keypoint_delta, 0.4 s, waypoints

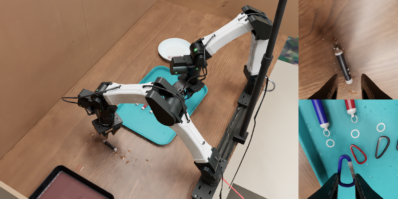R 170 1057 945, -8 100 -1, -66 -5 75, 22. L -159 1060 735, -1 100 0, 84 1 55, 28. Camera 1120, 0 76 66, 100 0 0

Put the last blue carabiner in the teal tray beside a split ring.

R508539498520500512522504496 L489508491498500512503500491
